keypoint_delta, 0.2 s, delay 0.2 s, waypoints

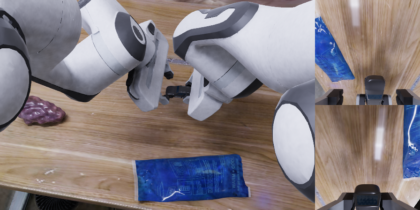R 76 740 560, -50 86 8, -16 0 -99, 29. L 21 721 560, 56 83 -10, 15 1 99, 63. Camera 884, 0 82 58, 100 0 0

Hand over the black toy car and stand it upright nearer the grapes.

R500500501495500470505500526 L513521506504497504500499496
